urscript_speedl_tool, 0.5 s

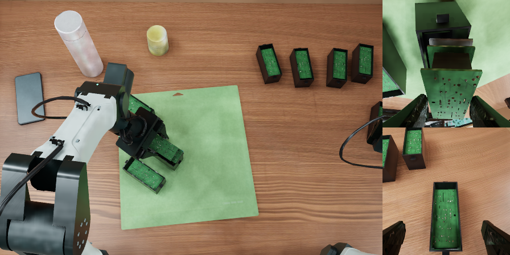R 494 769 289, 25 59 77, 95 1 -32, 75. L -73 772 243, 50 86 -8, 54 -23 81, 34. Camera 863, 0 94 35, 100 -1 0

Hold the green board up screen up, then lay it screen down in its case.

speedl(in_tool([0.000, 0.000, 0.000, 0.00, 0.00, 0.00]), a=5) # right
rq_move(51) # right
speedl(in_tool([0.010, -0.008, -0.008, 0.00, 0.00, 0.00]), a=5) # left
rq_move(193) # left
